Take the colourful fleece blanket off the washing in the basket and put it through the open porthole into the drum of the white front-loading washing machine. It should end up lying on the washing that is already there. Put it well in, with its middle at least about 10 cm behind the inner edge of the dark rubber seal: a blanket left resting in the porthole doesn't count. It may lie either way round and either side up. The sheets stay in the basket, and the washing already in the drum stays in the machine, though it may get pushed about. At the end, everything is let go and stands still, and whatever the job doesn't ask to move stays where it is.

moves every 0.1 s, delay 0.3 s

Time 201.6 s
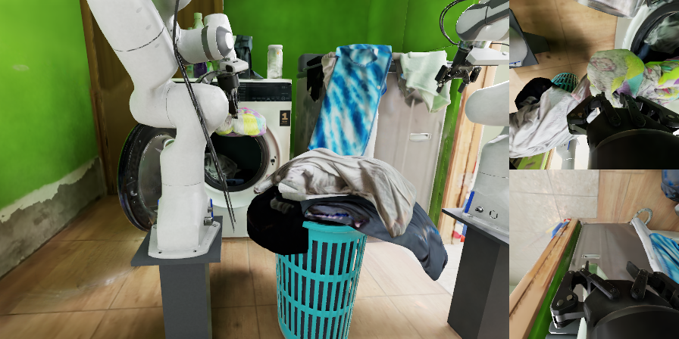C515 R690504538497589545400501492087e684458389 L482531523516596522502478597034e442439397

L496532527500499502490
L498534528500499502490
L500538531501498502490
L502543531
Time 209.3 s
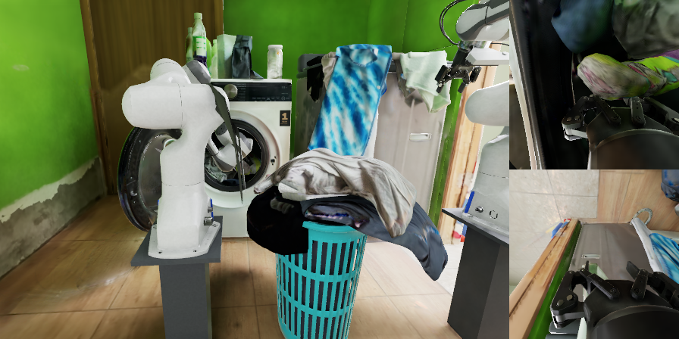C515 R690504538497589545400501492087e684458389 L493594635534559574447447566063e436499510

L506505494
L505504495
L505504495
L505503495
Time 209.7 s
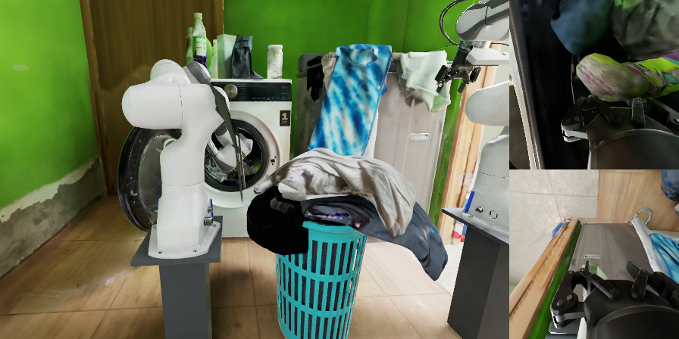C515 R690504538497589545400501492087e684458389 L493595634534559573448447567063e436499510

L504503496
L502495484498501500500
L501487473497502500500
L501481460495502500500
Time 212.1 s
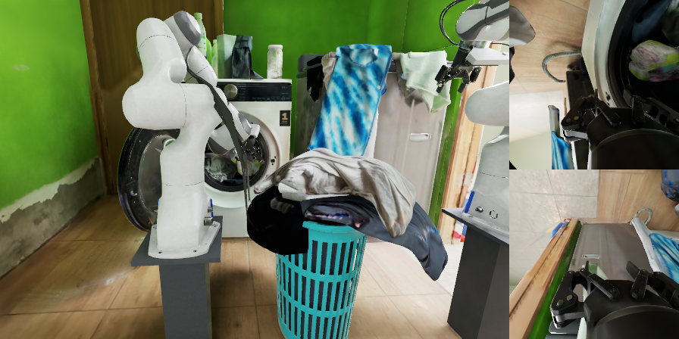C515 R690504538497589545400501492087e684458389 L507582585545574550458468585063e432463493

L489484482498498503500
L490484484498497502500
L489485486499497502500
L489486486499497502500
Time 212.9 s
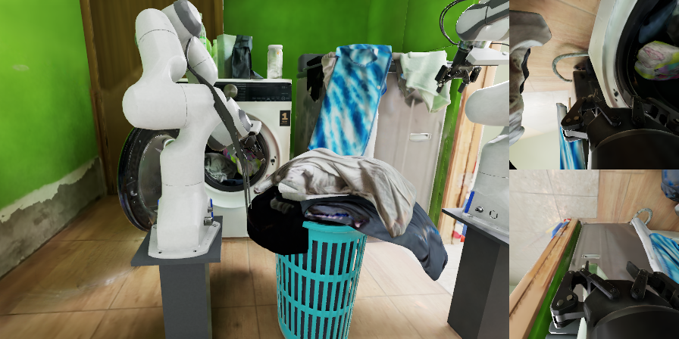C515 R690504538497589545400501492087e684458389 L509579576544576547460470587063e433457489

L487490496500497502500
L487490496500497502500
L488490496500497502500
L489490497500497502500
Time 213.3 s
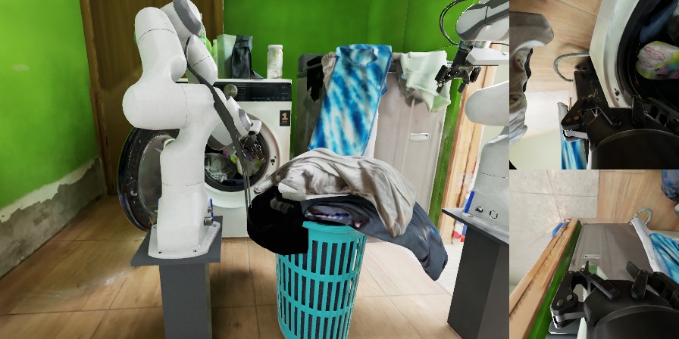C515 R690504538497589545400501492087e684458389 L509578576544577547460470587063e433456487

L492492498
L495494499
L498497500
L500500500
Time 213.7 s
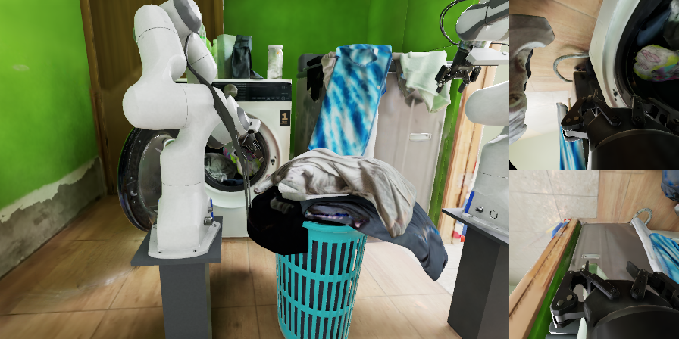C515 R690504538497589545400501492087e684458389 L506576575542577548458470586063e434454486

L502502501
L502502501
L502502502
L502502502
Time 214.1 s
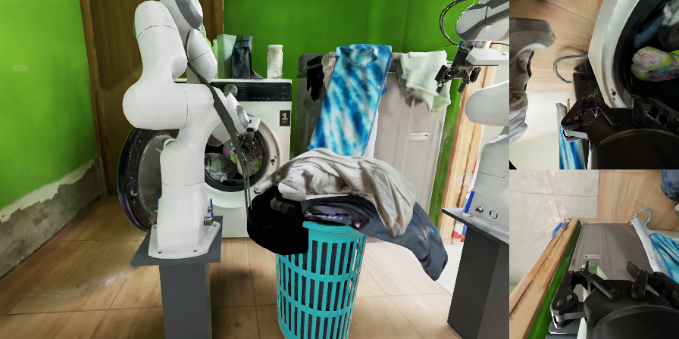C515 R690504538497589545400501492087e684458389 L505575574541578548458469585063e435452484

L502502502
L502502502
L502502502
L502501502
L502501503
L501500503
L501499503
L500499503
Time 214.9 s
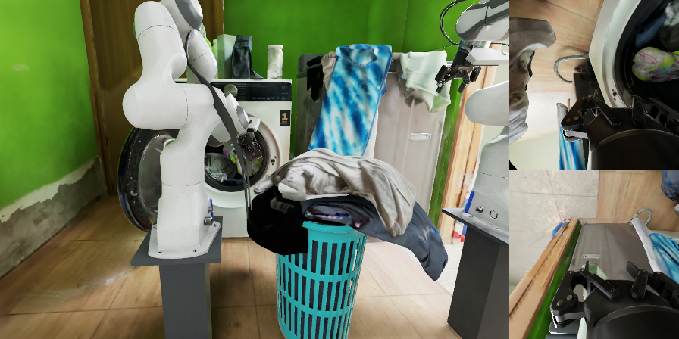C515 R690504538497589545400501492087e684458389 L505576574541578547458470586063e435452484

L500499502
hold
hold
hold
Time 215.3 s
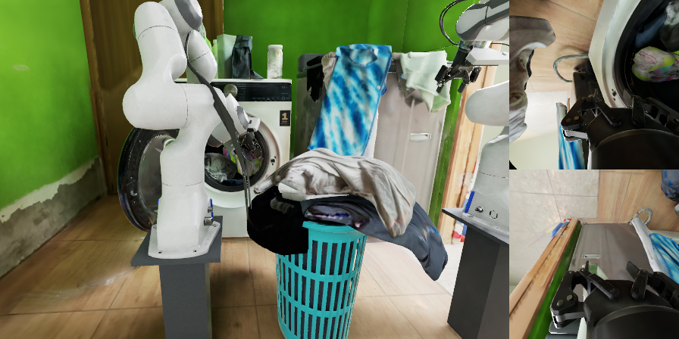C515 R690504538497589545400501492087e684458389 L505576575542577548457470585063e434452485

hold
hold
hold
hold
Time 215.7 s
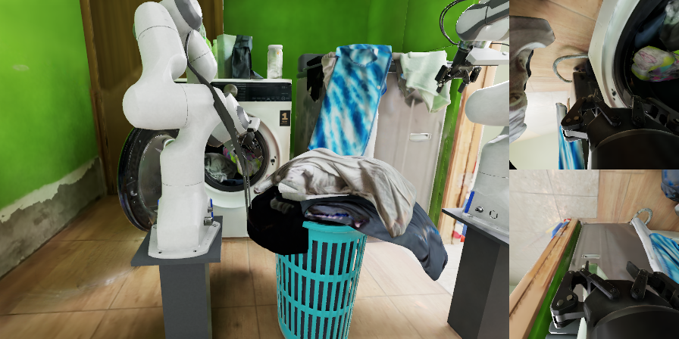C515 R690504538497589545400501492087e684458389 L505576575542577548458470586063e434452485

hold
hold
hold
hold
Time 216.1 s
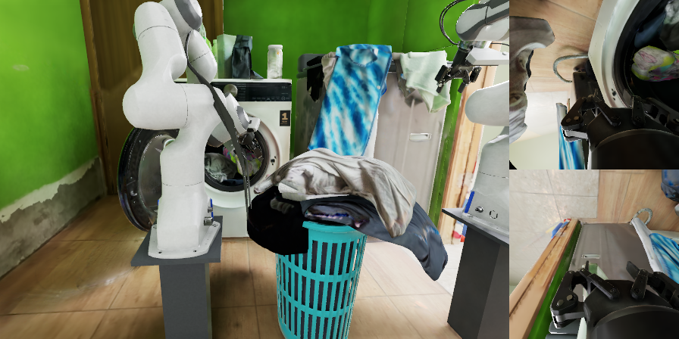C515 R690504538497589545400501492087e684458389 L505576575542577548458470586063e434452485

hold
hold
hold
hold
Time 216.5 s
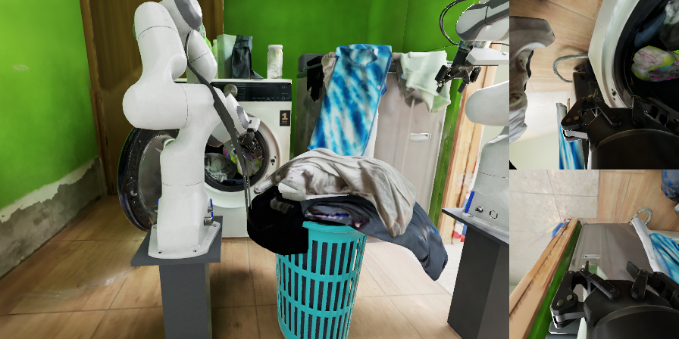C515 R690504538497589545400501492087e684458389 L505576575542577548458470586063e434452485

done
